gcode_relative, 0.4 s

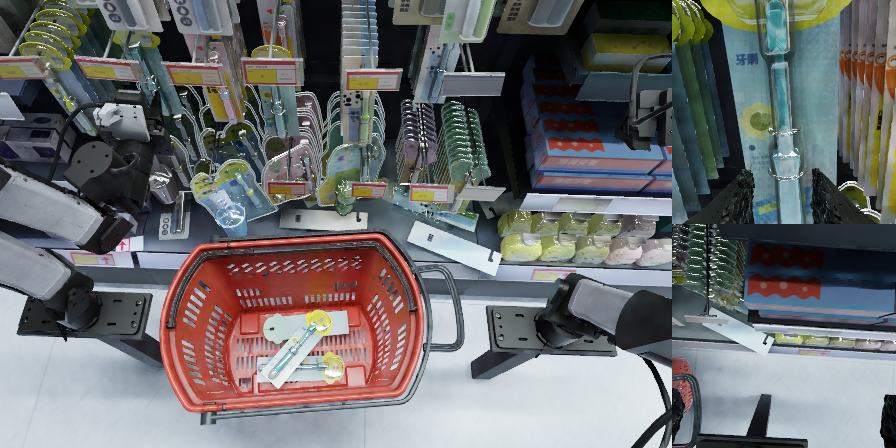R 188 -441 736, 48 0 -88, 2 -100 2, 94. L 322 299 608, 100 0 9, 1 -100 -8, 31. Camera -206 -25 1222, 45 0 -90, 3 -100 2

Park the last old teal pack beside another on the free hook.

T2 G91 G1 X11.9 Y0.7 Z1.3 A-0.1 B0.0 C-0.3 S31.6
